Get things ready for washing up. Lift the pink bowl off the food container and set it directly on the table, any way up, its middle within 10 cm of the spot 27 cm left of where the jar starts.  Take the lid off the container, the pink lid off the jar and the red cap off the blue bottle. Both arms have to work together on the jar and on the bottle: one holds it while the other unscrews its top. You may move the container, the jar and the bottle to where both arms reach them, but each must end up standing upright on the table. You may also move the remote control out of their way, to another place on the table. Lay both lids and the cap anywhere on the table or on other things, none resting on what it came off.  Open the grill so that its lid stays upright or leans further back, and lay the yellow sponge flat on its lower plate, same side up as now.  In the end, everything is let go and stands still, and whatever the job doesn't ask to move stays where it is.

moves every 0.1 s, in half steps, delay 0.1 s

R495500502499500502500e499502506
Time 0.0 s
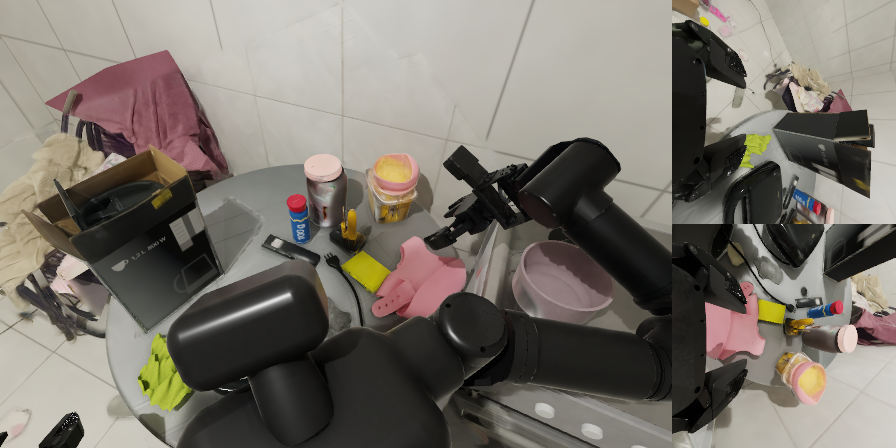C547 R553659392458582539563495578083e615615303 L380659294475557578596502529083e422658190

R480504511496498509500e501510522
R460506519490496517500e498520548
R441508528486494522500e496526573
R427508535482492525500e489526592
R416506539479490523500e481520605
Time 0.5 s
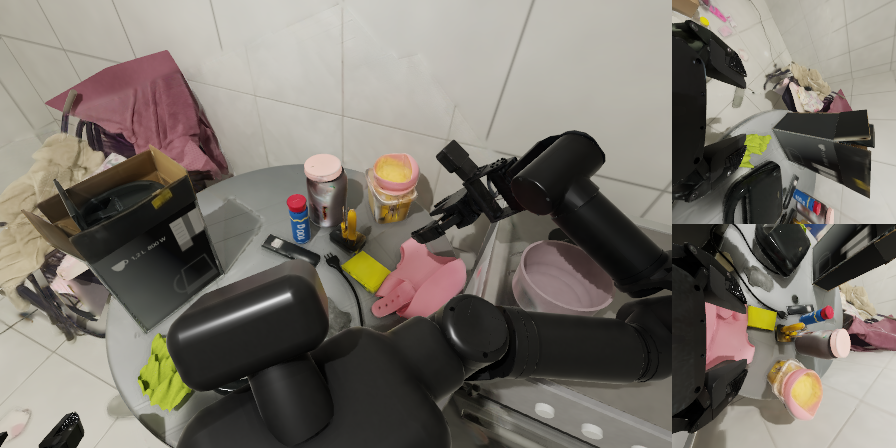C547 R544660396447578531559508580083e614618314 L380659294475557578596502529083e422658190

R414504540476490520500e470506614
R417498543475490513500e461490616
R427496546475492506500e453470613
R441488548478496499500e448452601
R463484553482502492500e446438585
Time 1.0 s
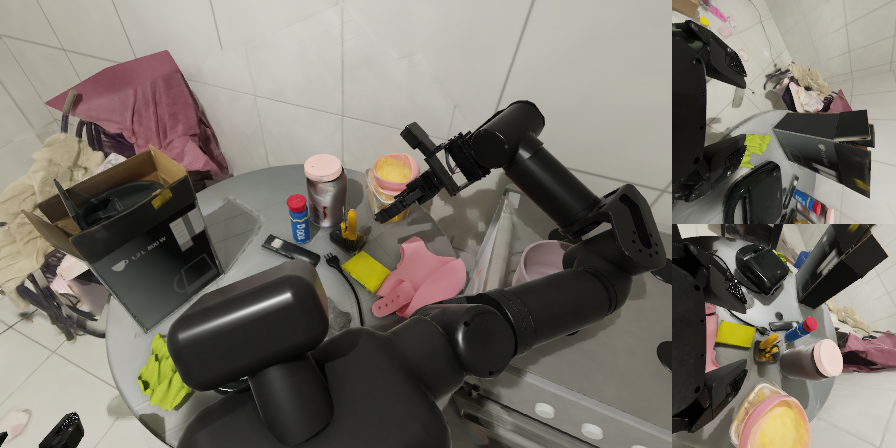C547 R522660406435576509550532581083e606616341 L380659294475557578596502529083e422658190

R483474558487506485500e444426569
R502466558492512483500e448420551
R521456560497516483500e456416530
R537450559499518482500e462418516
R538450548502518486500e469432506
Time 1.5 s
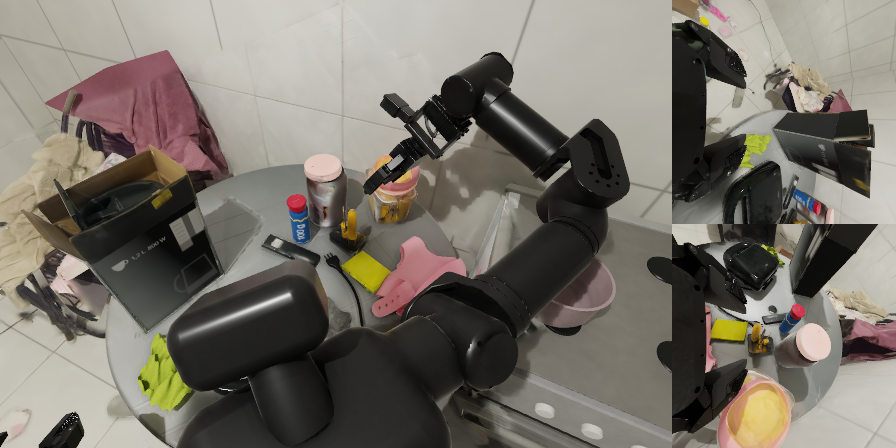C547 R520651420446584507560532574083e593598356 L380659294475557578596502529083e422658190

R533460535502516490500e478452499
R525476522501510494500e488472497
R511490509e496488498
R504500502
R502502501
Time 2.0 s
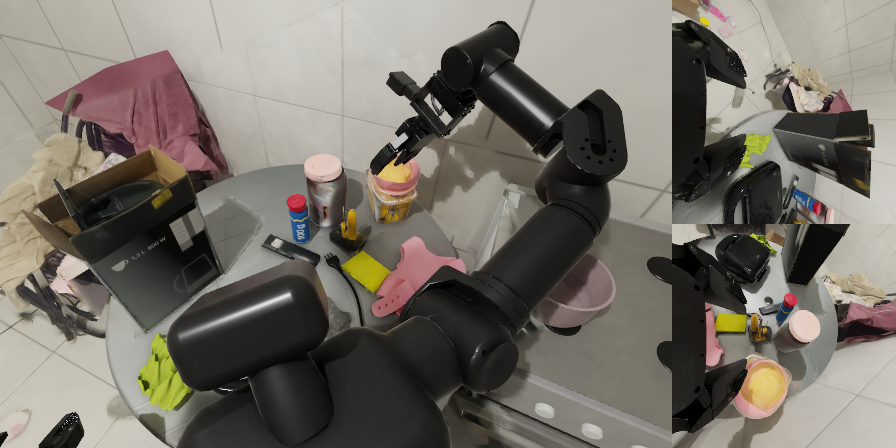C547 R526644426453587512568527569083e588588356 L380659294475557578596502529083e422658190

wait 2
R499502502e501500498
R493504506504498500500e499494497
R484508510507496499500e497486497
R480514511507494499500e494478495
R481518513508494497500e493472492
R487522514510496498500e492470488
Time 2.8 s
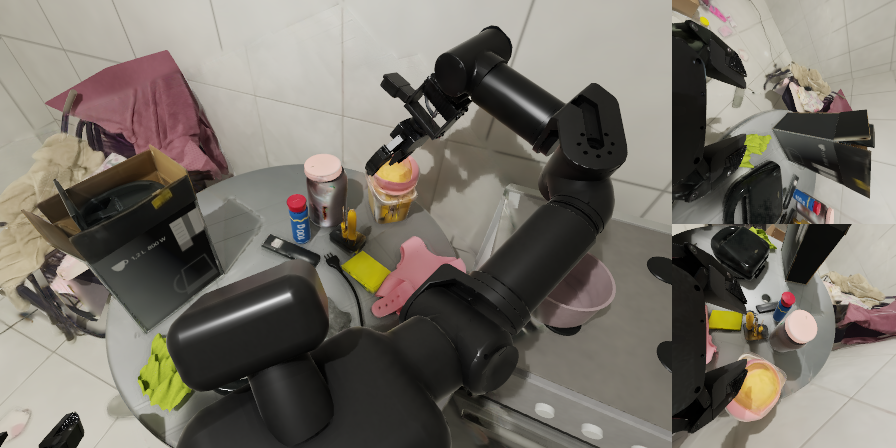C547 R522646429452587515566524571083e588585355 L380659294475557578596502529083e422658190

R495522515509498500500e495466482
R508524517509500500500e496466479
R519522517511504500500e498466475
R528518517510506502500e502466470
R538512517510508502500e502470470
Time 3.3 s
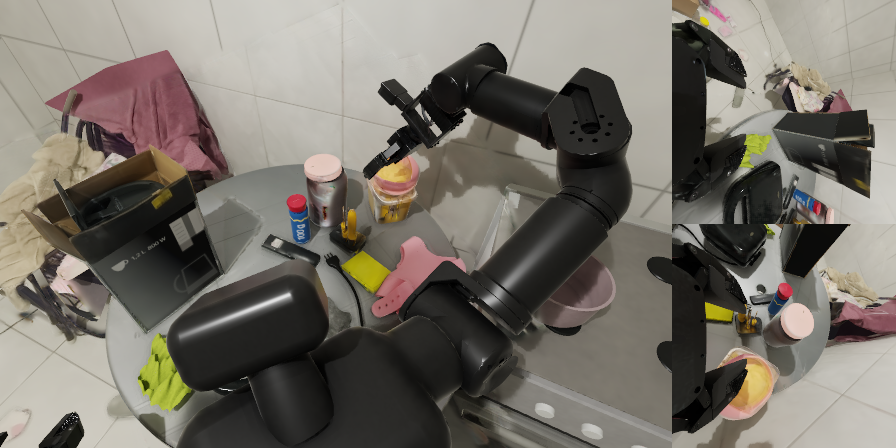C547 R523651434452584523566517573083e586576351 L380659294475557578596502529083e422658190

R540508514508510501500e504474471
R539506511507510503500e504478476
R533502510505508502500e503484479
R523502504e501490487
R504500500e501496494
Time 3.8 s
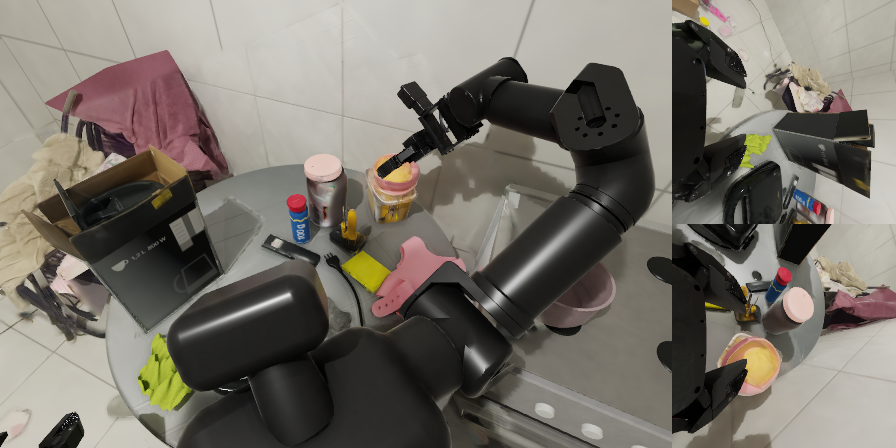C547 R532652438452582533571514569083e587571345 L380659294475557578596502529083e422658190

hold
hold
hold
hold
hold
hold
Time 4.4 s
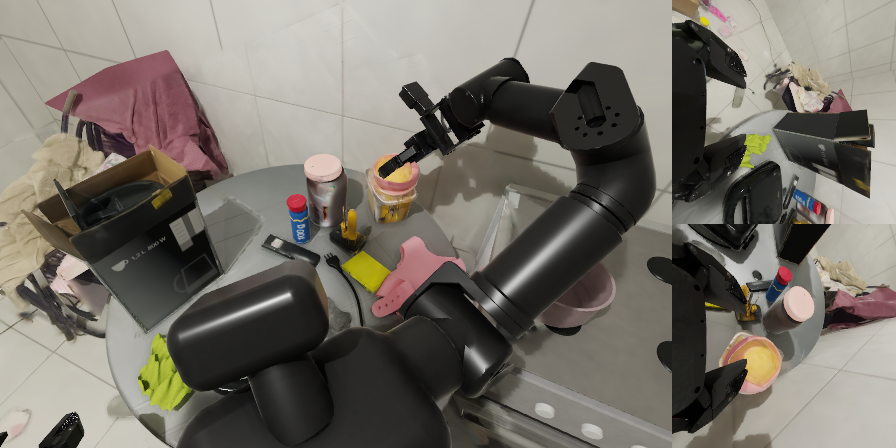C547 R532652438452582533571514569083e587570345 L380659294475557578596502529083e422658190

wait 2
R498508504502500501460
R495518506502500501460
R495524506500500500460
R498524505498500499465
R498520505498500499481
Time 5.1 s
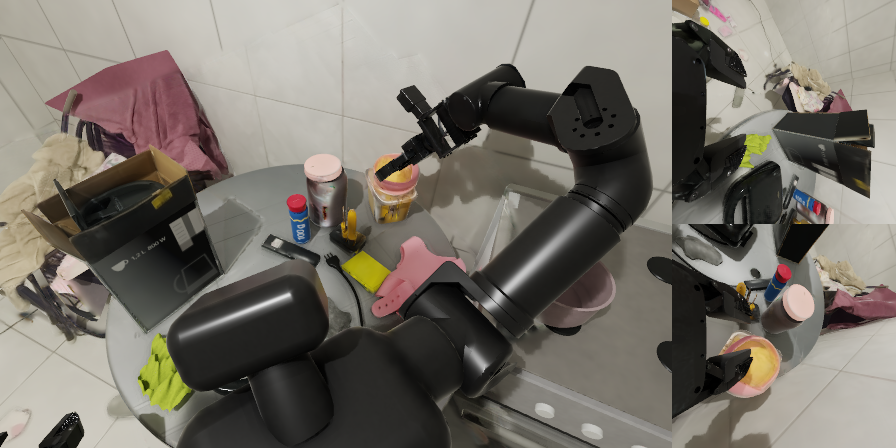C547 R530655439452581533571514569045e587572346 L380659294475557578596502529083e422658190

R499516508500500500491
R499514508
R501514507
R502512505
R500512504
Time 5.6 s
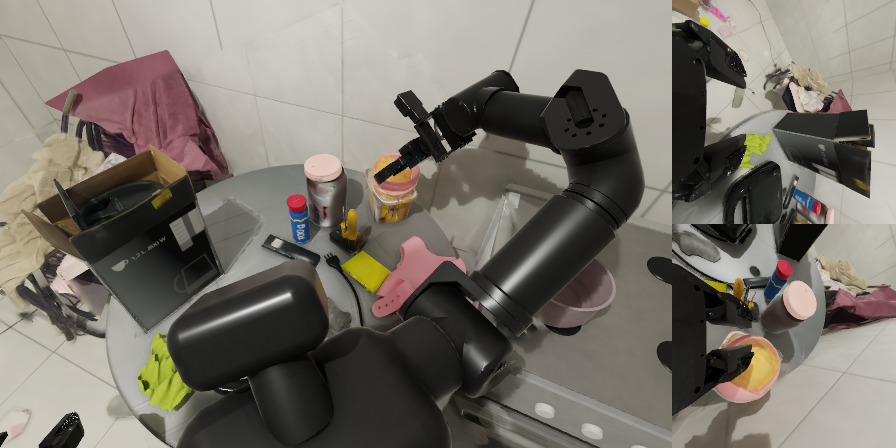C547 R529658440451581533570514570032e587573348 L380659294475557578596502529083e422658190

R500512504
R501512503
R501510503
R501510503
R501510503
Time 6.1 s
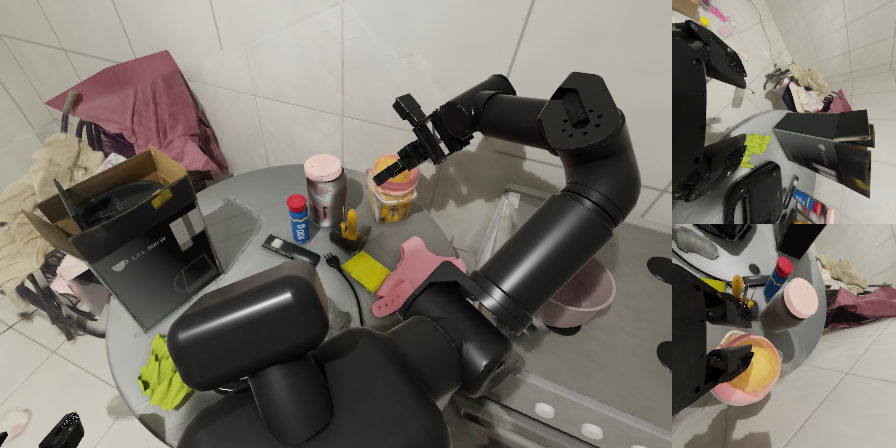C547 R529661440451581533571514569032e587574349 L380659294475557578596502529083e422658190

R501512503
R501510503
R501510503
R501510503
R501512503
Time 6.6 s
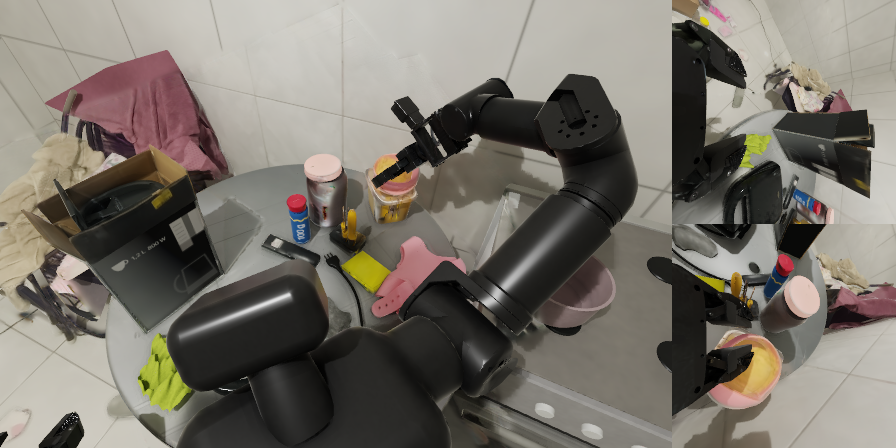C547 R528663441451581533570514569032e586575350 L380659294475557578596502529083e422658190

R501512503
R501508503
R503504503
R504502502
hold
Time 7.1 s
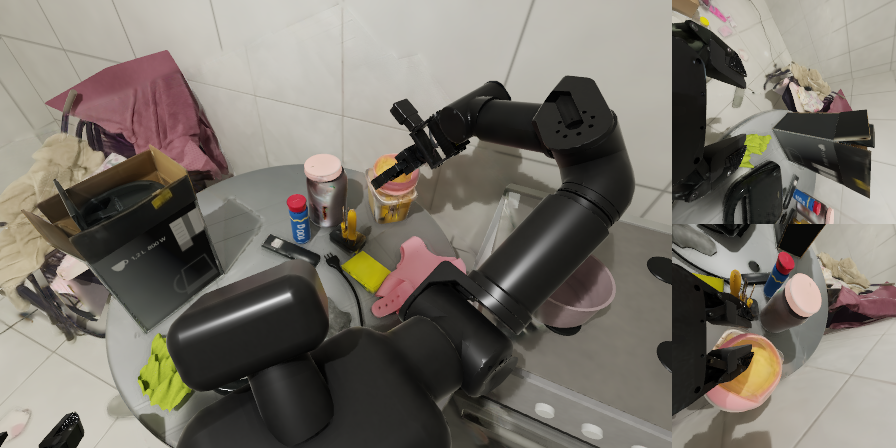C547 R528664441451581533571514569032e586576351 L380659294475557578596502529083e422658190

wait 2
R502502501500500500467
R502500501500500500467
R502500501500500500476
R500500500500502500493
R500500500500502500493
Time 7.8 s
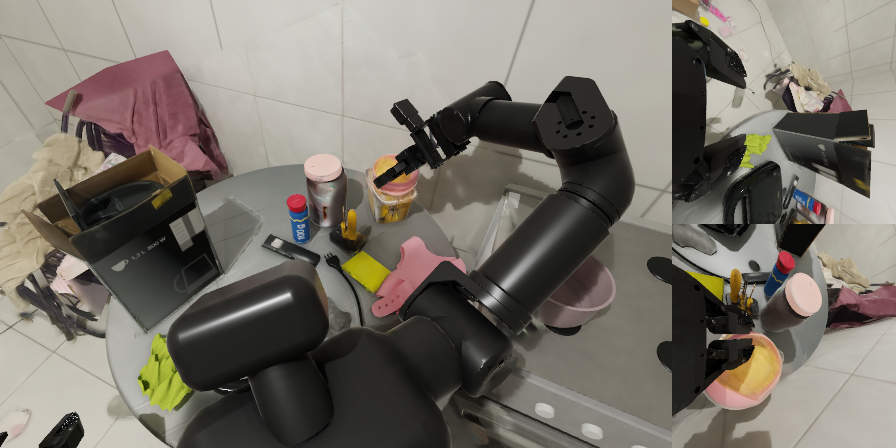C547 R528664441451581533571514569008e586576351 L380659294475557578596502529083e422658190

R500500500500500500493
R500488500
R500476500
R499470502
R498466504
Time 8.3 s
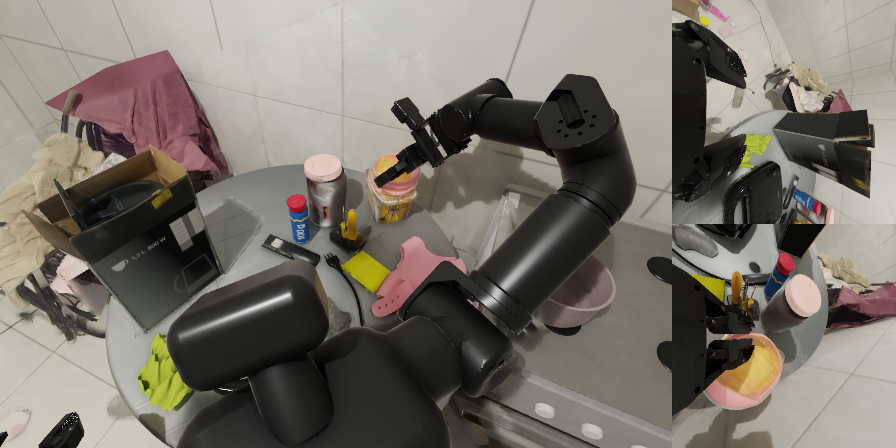C547 R529662441452581533571514569008e586575350 L380659294475557578596502529083e422658190

R498464504
R498470505
R496482505
R497492503
R498492504
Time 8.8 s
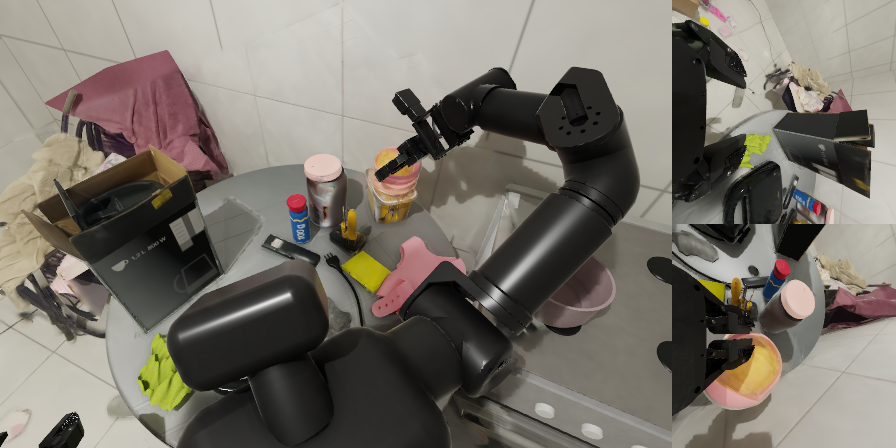C547 R529658441452581533571514569008e585573349 L380659294475557578596502529083e422658190

R498492504
R498494504
R497494503
R497496501
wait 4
R496488509503498499492e489492504
R478460534510492493493e464476512
R443426562520482489492e429464525
